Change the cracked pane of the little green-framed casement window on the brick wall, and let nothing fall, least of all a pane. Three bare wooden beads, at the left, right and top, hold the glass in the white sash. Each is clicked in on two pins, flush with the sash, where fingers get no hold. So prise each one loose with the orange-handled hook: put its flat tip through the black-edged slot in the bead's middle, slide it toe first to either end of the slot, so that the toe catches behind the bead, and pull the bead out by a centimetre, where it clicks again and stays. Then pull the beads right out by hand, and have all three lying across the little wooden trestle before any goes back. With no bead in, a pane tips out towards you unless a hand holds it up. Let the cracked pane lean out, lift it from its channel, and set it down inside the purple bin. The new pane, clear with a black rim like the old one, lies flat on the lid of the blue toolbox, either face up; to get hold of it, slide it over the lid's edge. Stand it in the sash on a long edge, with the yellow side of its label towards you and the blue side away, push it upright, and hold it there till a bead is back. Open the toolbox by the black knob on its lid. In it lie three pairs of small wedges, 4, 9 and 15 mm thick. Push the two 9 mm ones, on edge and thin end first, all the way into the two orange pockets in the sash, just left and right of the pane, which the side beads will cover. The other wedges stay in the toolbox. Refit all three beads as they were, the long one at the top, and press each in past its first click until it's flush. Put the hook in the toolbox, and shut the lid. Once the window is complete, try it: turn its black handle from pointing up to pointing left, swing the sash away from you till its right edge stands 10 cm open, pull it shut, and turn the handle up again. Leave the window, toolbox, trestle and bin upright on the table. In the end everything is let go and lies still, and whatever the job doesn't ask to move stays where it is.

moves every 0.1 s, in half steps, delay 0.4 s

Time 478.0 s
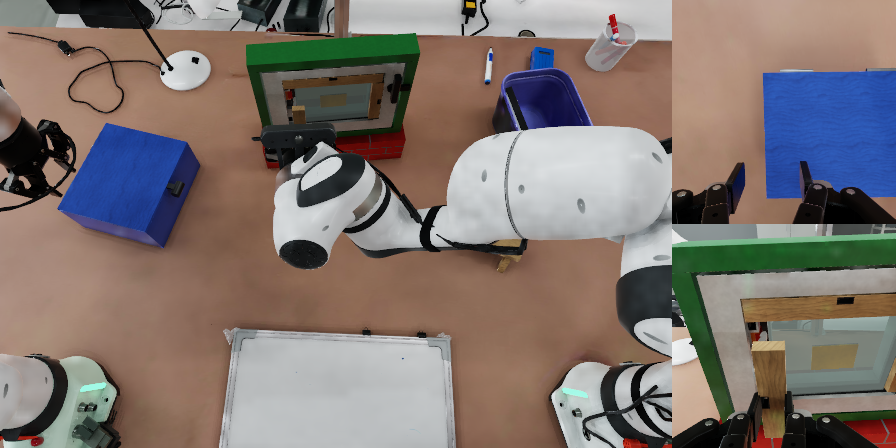C568 R480678375494542590600501506023e580588280 L372674341500600500526500597050e358563230

R468526502501492498490
R468526502501492498490
R470526503501492498490
R472524502503492499490
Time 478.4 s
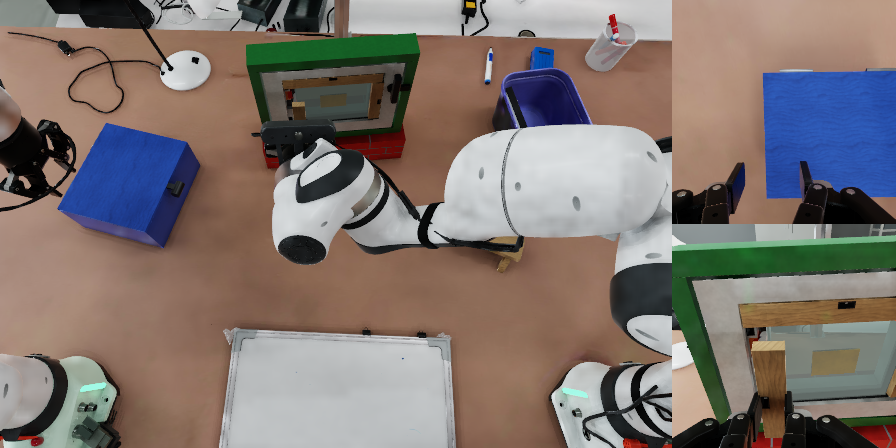C568 R480678376494542591600501506023e579589281 L372674341500600500526500597050e358563230

R479518501
R487508500
R495498497
R499492497
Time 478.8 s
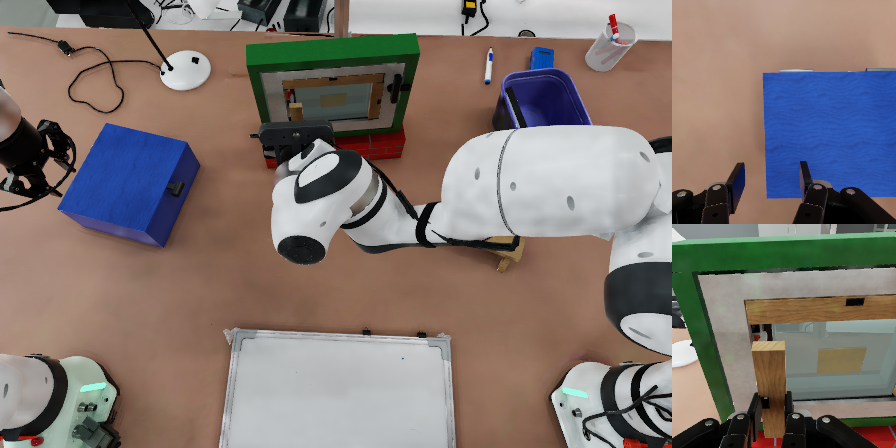C568 R478681377492542590600501508023e578590281 L372674341500600500526500597050e358563230

R502490496
R505494498
R508496497
R508496497
